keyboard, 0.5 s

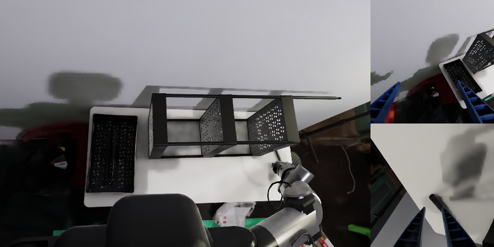R 683 1160 155, 35 86 37, -93 29 20, 29. L -422 651 84, 28 56 78, 94 2 -35, 101. Camera 1196, 17 95 27, 98 -18 0

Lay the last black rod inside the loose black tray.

R> d2 f6 w2
